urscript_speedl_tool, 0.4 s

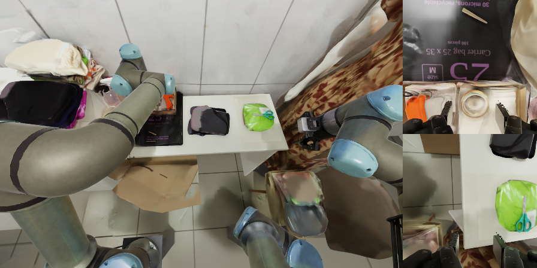R 392 535 280, -2 96 26, -2 -26 96, 46. L -254 697 553, 0 100 1, -100 0 -7, 57. Camera 798, 3 89 46, 100 -3 0

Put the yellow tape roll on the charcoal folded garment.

speedl(in_tool([0.000, 0.000, 0.000, 0.00, 0.00, 0.00]), a=5) # right
rq_move(123) # right
speedl(in_tool([0.000, 0.001, 0.038, 0.00, 0.00, 0.00]), a=5) # left
rq_move(88) # left
